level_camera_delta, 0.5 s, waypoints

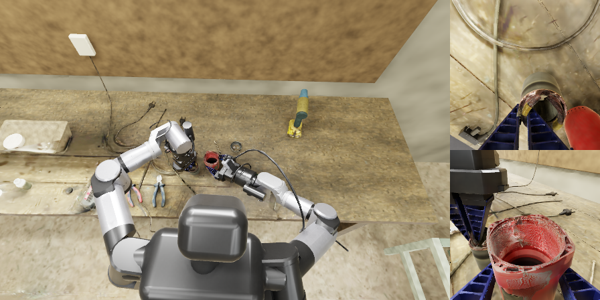R -51 1034 518, -83 17 53, 53 -4 85, 64. L -156 1054 484, 2 100 1, 66 -2 75, 11. Camera 1130, 1 87 49, 100 -1 0

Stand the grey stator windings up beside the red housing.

R499526495496500503459 L502516501500500501489
